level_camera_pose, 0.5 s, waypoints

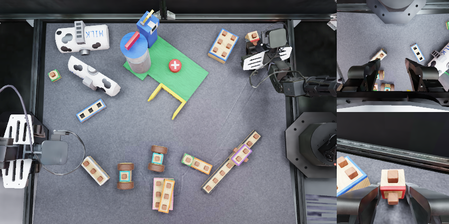R 278 816 342, -24 51 83, 96 0 27, 31. L -316 645 -13, 3 100 0, 1 0 100, 53. Camera 844, 0 99 12, 100 0 0
R570704336476551583596500527031 L421661247503600500501500600053

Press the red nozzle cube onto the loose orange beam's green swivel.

R554685330462560570591510541000 L421662247501600500500500600054
